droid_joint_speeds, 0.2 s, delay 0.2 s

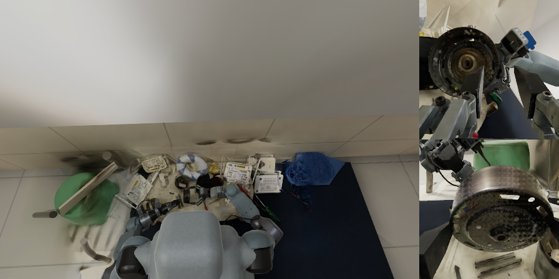R joints -52 67 -12 65 17 25 -59, 319 83 167, -2 98 -19, 100 2 0, 93. L joints 85 -60 -23 -73 -51 10 74, 280 131 212, 44 -90 3, -54 -23 81, 32. Camera 32 -42 1548, 45 -3 -89, -4 -100 1

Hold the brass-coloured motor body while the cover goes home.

[0.12, 0.01, -0.19, 0.27, -0.49, -0.46, 0.21, 0.21, -0.02, 0.62, 0.04, 0.21, 0.05, -0.61, 0.07, 0.37]
